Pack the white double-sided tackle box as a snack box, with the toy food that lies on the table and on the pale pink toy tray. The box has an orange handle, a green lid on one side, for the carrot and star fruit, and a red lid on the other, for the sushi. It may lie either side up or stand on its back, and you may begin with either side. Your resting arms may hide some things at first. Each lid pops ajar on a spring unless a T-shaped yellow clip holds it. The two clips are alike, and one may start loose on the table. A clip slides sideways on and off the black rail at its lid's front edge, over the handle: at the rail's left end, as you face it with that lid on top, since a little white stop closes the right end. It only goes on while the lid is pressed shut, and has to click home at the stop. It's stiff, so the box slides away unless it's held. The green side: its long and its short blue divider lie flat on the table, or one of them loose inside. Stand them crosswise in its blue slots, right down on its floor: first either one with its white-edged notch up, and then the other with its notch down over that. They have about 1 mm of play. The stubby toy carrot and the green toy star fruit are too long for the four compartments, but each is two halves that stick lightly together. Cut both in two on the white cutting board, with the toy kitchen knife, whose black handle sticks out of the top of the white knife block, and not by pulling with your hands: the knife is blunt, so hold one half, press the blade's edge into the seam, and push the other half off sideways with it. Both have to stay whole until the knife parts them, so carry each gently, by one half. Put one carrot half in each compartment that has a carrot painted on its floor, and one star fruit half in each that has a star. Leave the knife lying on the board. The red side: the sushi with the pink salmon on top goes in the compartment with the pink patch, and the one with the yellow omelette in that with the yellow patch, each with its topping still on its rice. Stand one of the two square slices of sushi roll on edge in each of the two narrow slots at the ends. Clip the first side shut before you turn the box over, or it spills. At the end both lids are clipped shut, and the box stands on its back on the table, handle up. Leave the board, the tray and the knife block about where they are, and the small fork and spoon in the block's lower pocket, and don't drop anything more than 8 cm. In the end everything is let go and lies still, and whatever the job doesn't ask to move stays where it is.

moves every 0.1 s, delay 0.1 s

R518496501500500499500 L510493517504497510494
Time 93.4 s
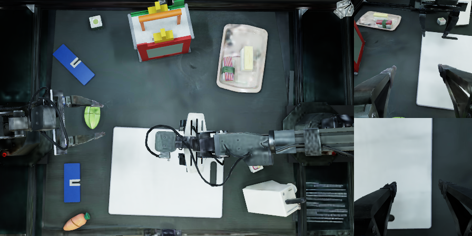C587 R508691242462593500505502600062 L459666258593536506509494401062

R536491501500500497500 L520487534509494520494
R553483502 L531477553512492529489
R563480502500500498500 L535471562513492533492
R568480503 L536472564510494535490
R569481503500500500500 L536474562508495535494
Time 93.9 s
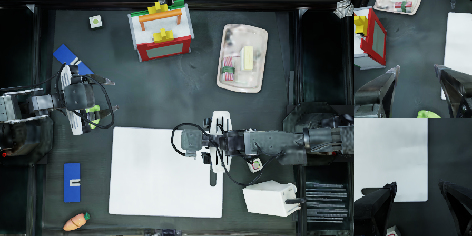C587 R528687243466594500506502600062 L469661275572567520516512402049

R562484502500500503500 L533481560506495534492
R555488501500500504500 L531484558505495533495
R534495500 L528491555502495531494
R515499499 L525495553501494529500
R504502498 L525497552501493524494
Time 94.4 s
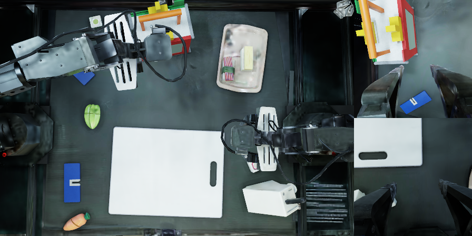C587 R550680244462592501506502600062 L484658300526592529511527404038

R500502498 L526496551501492521500
R500502498 L524496548501491514495
R500502498 L521496545501490509500
R499501498 L511492529502493503500
L502488514502496500500
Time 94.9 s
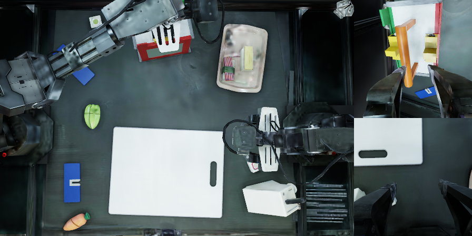C587 R551680243462593501506502600062 L495663321495596529514529405031

L499484504502499498500
L499483501502500497500
L499484499502500497500
L499484499502500497500
L499484499502500497500
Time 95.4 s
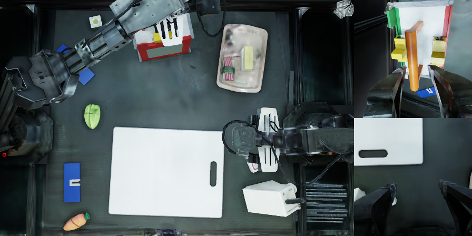C587 R551681243463593501505502600062 L496664323493595529515530406031

L499485500502500497500
L499486500502500497500
L500489499
L500494499
hold
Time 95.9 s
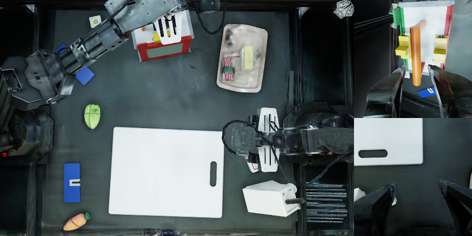C587 R551681243463593501505502600062 L495660323496595531516531406031

hold
L500501499
L500502498
hold
hold
hold
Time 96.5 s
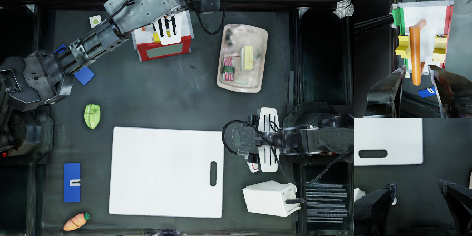C587 R551681243463593501505502600062 L495660323496595531516531406031

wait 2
L500509503
L500519507499499500500
L499522508
L497522509
L496516509
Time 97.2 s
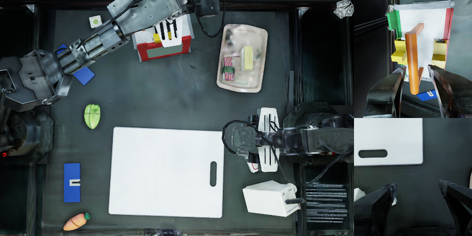C587 R551681243463593501505502600062 L496666324496595530515531406031

L497513509
L497508506
L497504505
L498500503
L498500503
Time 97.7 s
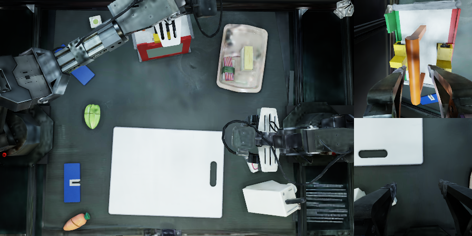C587 R551681243463593501505502600062 L495670325496595530515531406031

L498500503
L498500503
L498500503500499500469
L499500502500500500469
L500499501500500500482
L500500500500500500490
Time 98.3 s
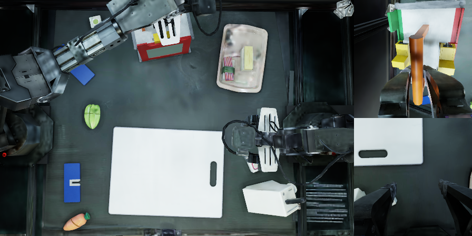C587 R551681243463593501505502600062 L495670326496595530516530406011

L500500500500500500490
L500500500500500500489
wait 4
L500488500
L501476500
L503474493505503501490
L504478486509505502490
L509484469517509503490
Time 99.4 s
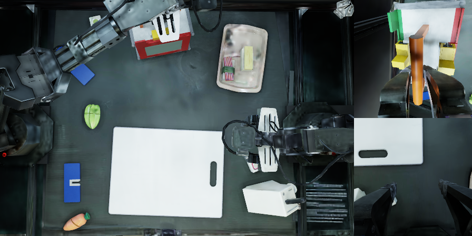C587 R551681243463593501505502600062 L494664326494594532516533407011

L513484453523513502490
L515486447527515500490
L514490448527515500490
L508499467519510500490
L504506485512506500490
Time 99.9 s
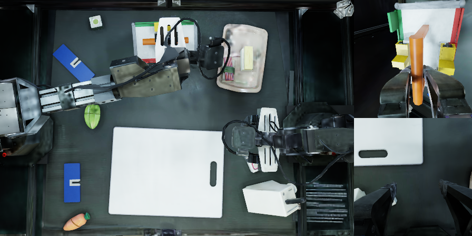C587 R551681243463593501505502600062 L499661306500580560500560420011

L499512500507502500490
L498514504505500500490
L500511489511501499490
L500508475517501499490
L503507458520503500490
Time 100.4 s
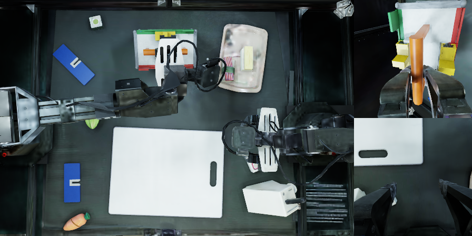C587 R551681243463593501505502600062 L498668303500572569500569428011

L503511450519503501490
L503517449514502501490
L502524450511502502490
L500532454506501502490
L500538454503500502490
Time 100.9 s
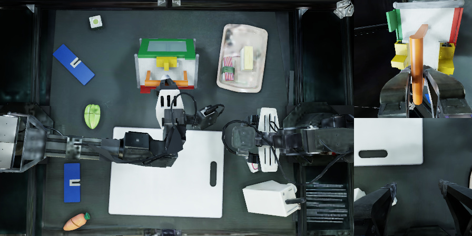C587 R551681243463593501505502600062 L499672283503556583500583444011

L500543458
L499545462
L499545470
L498545476
L498542482500500502506
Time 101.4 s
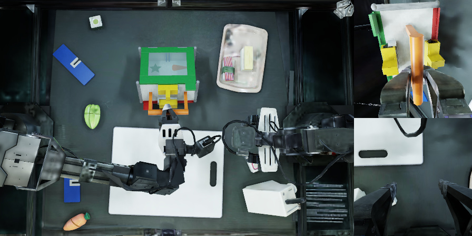C587 R551681243463593501505502600062 L499686267503555584499584445010

L498539487
L497535492501500502514
L497532495
L497528497502500503506
L497527496502500503500
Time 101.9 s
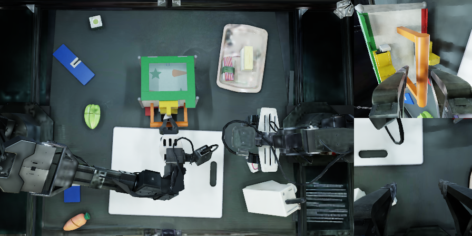C587 R551681243463593501505502600062 L499699261504556583499583444023

L497520499
L497513501
L498508501
L498508501
L498507501
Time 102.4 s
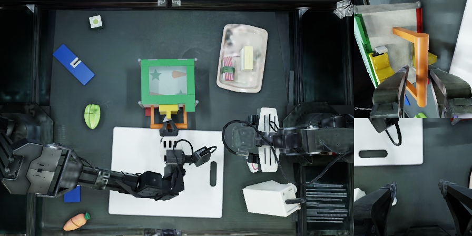C587 R551681243463593501505502600062 L499703260503556583498583444022

L498505502
L499503501
L499503501
L499502501
hold
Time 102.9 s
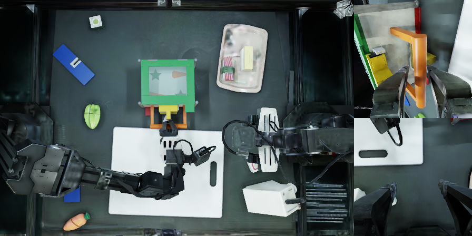C587 R551681243463593501505502600062 L499704260503555584498584445022

hold
hold
R486495511497498502486 L500500500500500500511
R471491521495496503486 L500500500500500500511
R457488534494495507474 L499500499500500500507
R450487538494492510481
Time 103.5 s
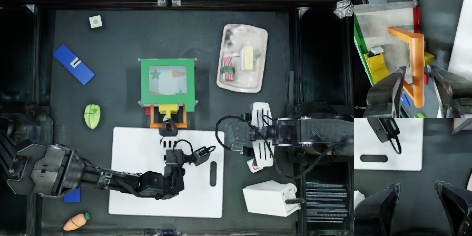C587 R545679247461592495499505600046 L498704260502555584498584445031

R447492539495490512477 L500491488
R447496540496489513485 L500482476
R448504540497488514483 L501471465495507506500
R448510540498488515490 L503464458490514512500
R452513537500490515486 L504453455483525519500
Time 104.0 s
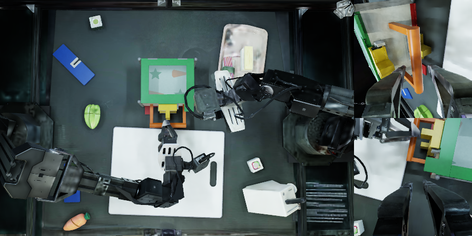C587 R522679264448583481476507597012 L497700254501556583489582444032

R457513534501491515491 L504447454478534524500
R473506521501495510500 L504446457477540525500
R488499511500500505500 L504448460477543523500
R496494504 L504464485479541523500
R499494501 L506476508481538523500
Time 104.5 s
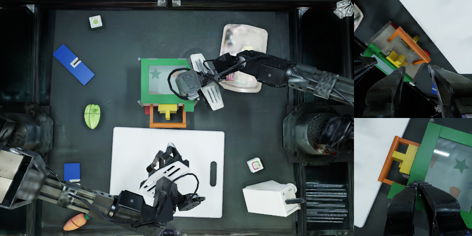C587 R509685274439576476466502594000 L498682238511580559428547450032

R500494501 L505495535482534524500
R500494502 L504506551483531524500
R500495501 L503511552483529520500
R500496501 L501513547483527516500
R500496501 L501506525488516508500
